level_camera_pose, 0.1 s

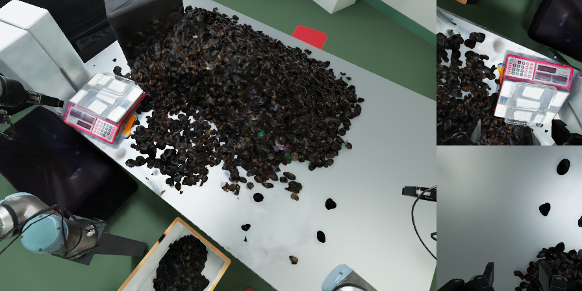R 607 689 181, 9 94 33, -98 2 21, 60. L -541 590 454, 11 89 45, -97 1 23, 88. Camera 1018, 0 89 45, 100 0 0
R652672295509594533402502521060 L365648363511589545403501523088

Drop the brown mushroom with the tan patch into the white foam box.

R641696299506598521402502519059
